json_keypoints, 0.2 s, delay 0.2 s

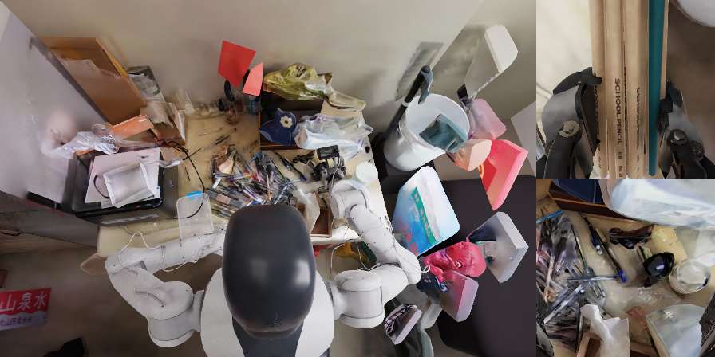R 458 -240 307, 83 13 -55, 14 -99 -1, 120. L 223 108 21, 5 -18 -98, -91 39 -12, 37. Camera 55 -13 1265, 35 -2 -94, -7 -100 -1
{"right": {"points": [359.1, -254.7, 373.2, 448.2, -170.1, 308.1, 468.2, -308.9, 306.3]}, "left": {"points": [216.6, 129.4, 138.5, 196.7, 119.2, 17.2, 248.8, 96.8, 24.0]}}

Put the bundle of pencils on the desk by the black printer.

{"left": {"points": [216.6, 129.2, 168.8, 213.9, 111.5, 49.7, 232.1, 103.7, 52.1]}}
